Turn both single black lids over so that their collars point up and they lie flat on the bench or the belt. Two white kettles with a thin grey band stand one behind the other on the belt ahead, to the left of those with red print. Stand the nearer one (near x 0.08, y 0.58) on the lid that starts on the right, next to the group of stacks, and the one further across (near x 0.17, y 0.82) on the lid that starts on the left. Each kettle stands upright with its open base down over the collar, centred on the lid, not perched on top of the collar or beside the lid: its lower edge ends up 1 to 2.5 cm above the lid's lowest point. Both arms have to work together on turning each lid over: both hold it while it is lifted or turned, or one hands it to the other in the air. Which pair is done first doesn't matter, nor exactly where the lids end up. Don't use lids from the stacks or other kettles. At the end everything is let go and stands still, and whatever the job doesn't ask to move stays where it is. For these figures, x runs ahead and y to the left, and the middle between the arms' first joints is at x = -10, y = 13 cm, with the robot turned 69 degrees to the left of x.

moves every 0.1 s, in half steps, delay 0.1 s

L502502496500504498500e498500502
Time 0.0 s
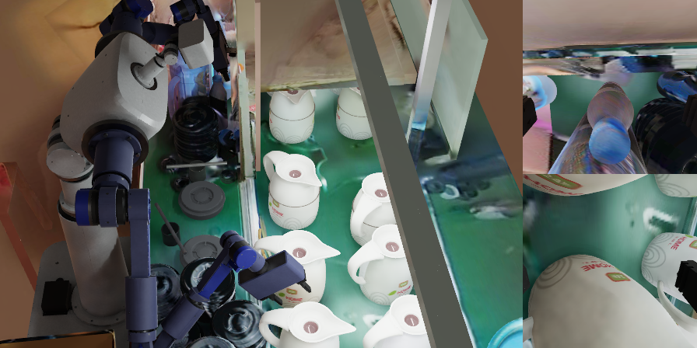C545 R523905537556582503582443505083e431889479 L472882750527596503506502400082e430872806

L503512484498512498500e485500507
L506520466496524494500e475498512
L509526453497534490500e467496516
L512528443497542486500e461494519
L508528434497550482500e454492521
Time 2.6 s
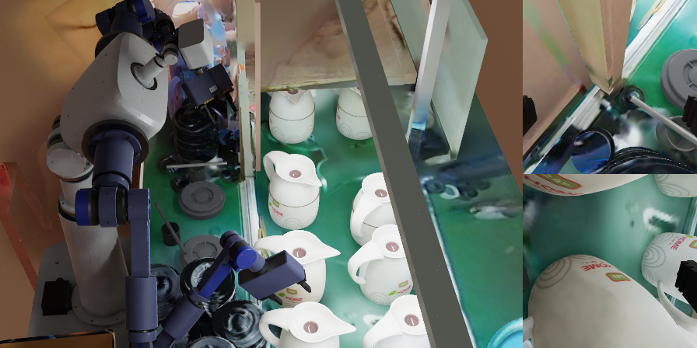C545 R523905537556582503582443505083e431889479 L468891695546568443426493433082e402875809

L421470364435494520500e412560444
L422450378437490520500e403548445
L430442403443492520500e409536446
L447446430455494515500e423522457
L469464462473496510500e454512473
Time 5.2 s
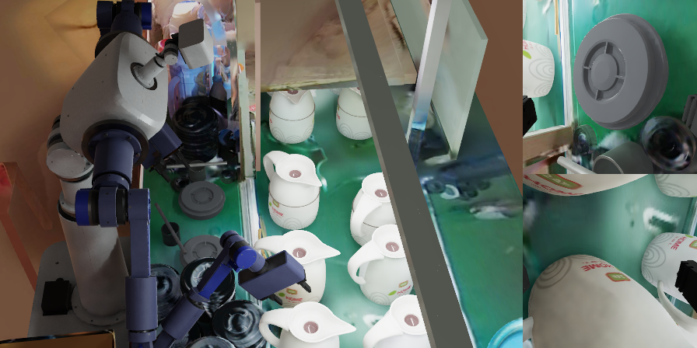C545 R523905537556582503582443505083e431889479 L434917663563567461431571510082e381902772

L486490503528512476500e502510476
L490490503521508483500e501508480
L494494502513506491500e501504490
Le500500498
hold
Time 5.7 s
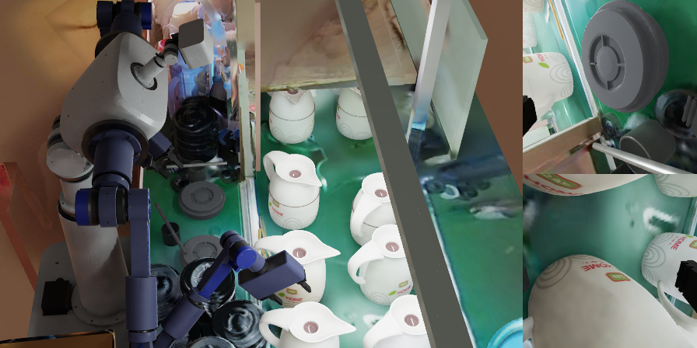C545 R523905537556582503582443505083e431889479 L432915664570564467442577527082e381904767

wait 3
L506506498502500504500
L512514497503500510500
L514516497505500510500
L514514497505500510500
L514514497503500510500
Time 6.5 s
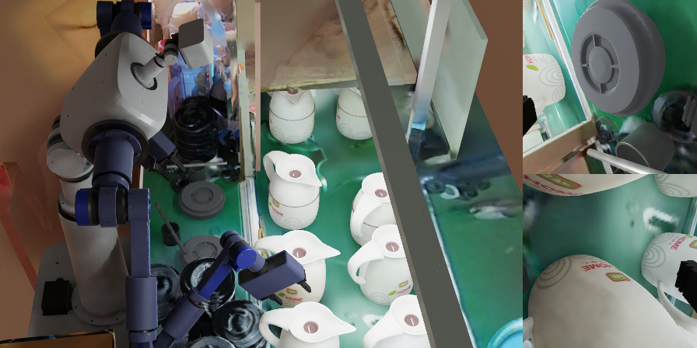C545 R523905537556582503582443505083e431889479 L434919663564570470437571530082e383905763

L514516497503500510500
L514518495507500513500
L517518491507500515500
L517518491507498517500
L517520491507500517500
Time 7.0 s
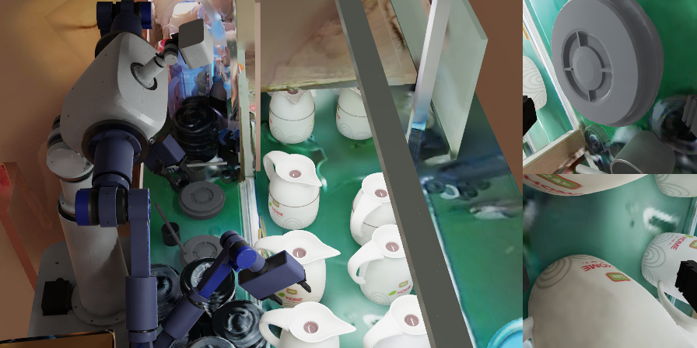C545 R523905537556582503582443505083e431889479 L439924662555580475428560534082e386907757

L511512493503500510500
L510512495
L515520493
L510516495
L515506493
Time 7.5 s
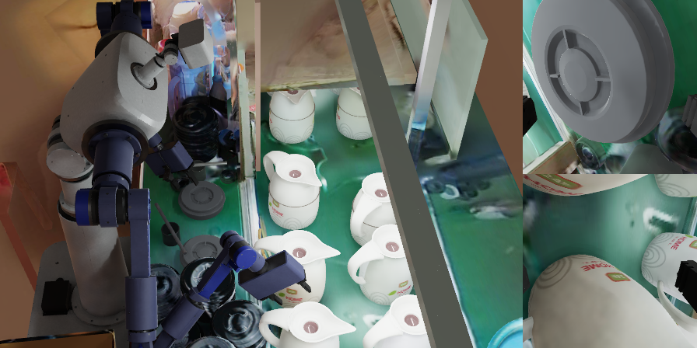C545 R523905537556582503582443505083e431889479 L442928660551583476425556535082e389909753

L523502490
L525500488
L515500493
L515500493
L523500490
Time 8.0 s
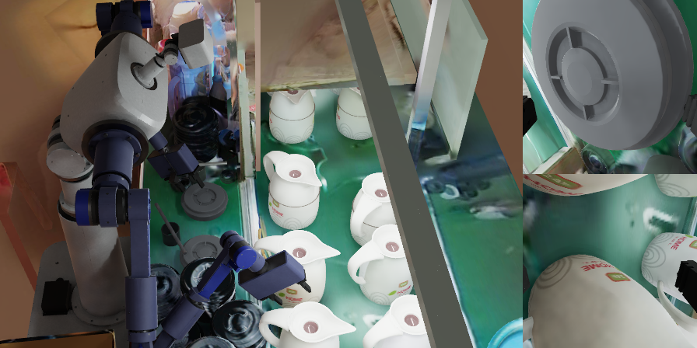C545 R523905537556582503582443505083e431889479 L447929658551583476425556535082e392909750

L525500488
L515500493
L515498493
L523500490
L525500488
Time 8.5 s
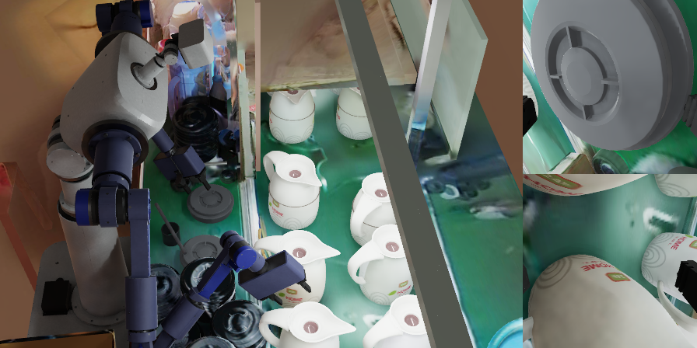C545 R523905537556582503582443505083e431889479 L452929656551583476425556535082e395909749

L515498491
L498500502493500485500
L485502507488500473500
L485510509488502469500
L492512505488502469500
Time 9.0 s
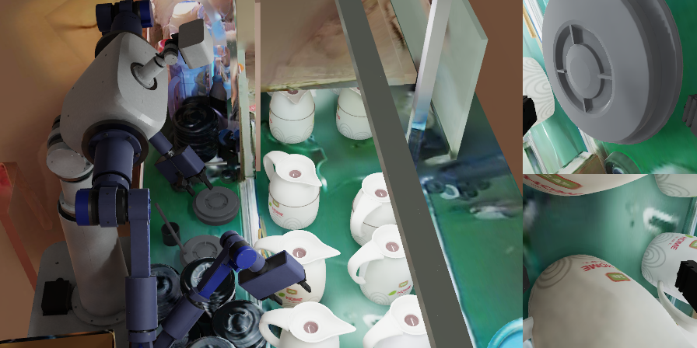C545 R523905537556582503582443505083e431889479 L453928655564570470436571529082e394908755

L500514504493500481500
L506514498498500494500
L510506495
L510504495
L512502495
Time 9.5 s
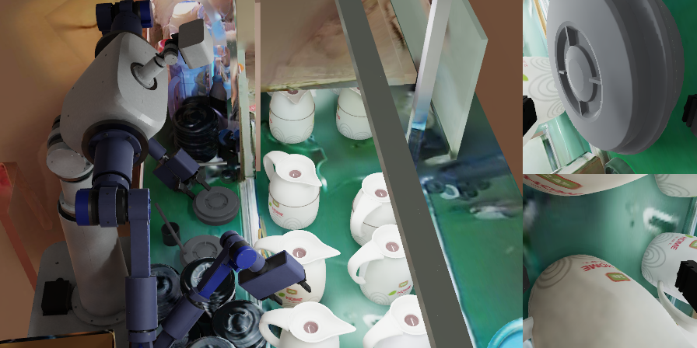C545 R523905537556582503582443505083e431889479 L454931655570564468442577527082e393907762

L514500495
L508500497500500500486
L502500498500500500486
L500500498500500500493
hold
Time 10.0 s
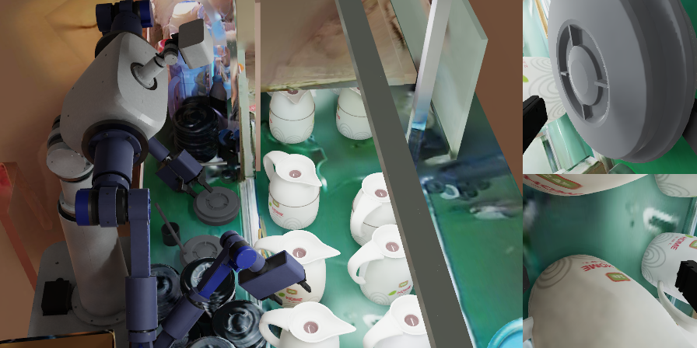C545 R523905537556582503582443505083e431889479 L456931654570564468442577527069e394907761

hold
hold
hold
L498500502500500500486
L494500504500502500486
L492500503500500500480
